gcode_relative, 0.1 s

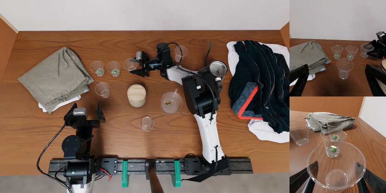R 481 93 62, 4 97 -22, 100 -3 7, 62. L 240 261 172, 99 5 -11, 6 -100 1, 95. Camera 60 32 786, 33 -1 -94, 0 -100 0

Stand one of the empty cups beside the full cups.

T1 G91 G1 X-0.1 Y-0.1 Z-4.7 A0.1 B-0.3 C-0.1 S58.1
